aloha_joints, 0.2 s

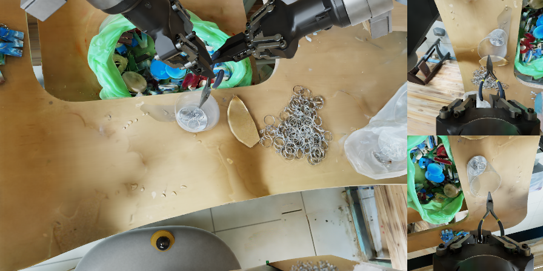R joints -128 -46 82 101 -99 16 43, 411 -2 201, -12 71 -69, -98 3 20, 7. L joints 127 40 -86 -103 103 -23 -52, 381 24 229, -20 -70 -68, 97 -3 -26, 23. Camera 158 188 720, 23 -28 -93, -10 -96 26
[2.209, 0.693, -1.508, -1.798, 1.794, -0.402, -0.901, 0.22, -2.227, -0.795, 1.424, 1.762, -1.736, 0.284, 0.757, 0.07]

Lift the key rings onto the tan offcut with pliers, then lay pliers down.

[2.227, 0.700, -1.509, -1.822, 1.790, -0.394, -0.858, 0.22, -2.227, -0.795, 1.424, 1.762, -1.736, 0.284, 0.757, 0.00]
